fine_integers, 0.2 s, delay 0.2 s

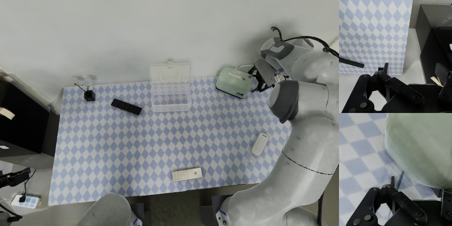R 624 -469 15, -2 38 -93, 94 31 11, 69. L 211 548 266, 49 1 -87, -3 100 0, 88. Camera 74 35 950, 41 -4 -91, -9 -100 0
62443,-46950,1521,-16576,-23429,-4393,6891,21075,54765,26643,-454,26343,80,8760

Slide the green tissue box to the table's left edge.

60878,-44933,2650,-14259,-24848,-5258,6688,21078,54764,26661,-448,26347,78,8760
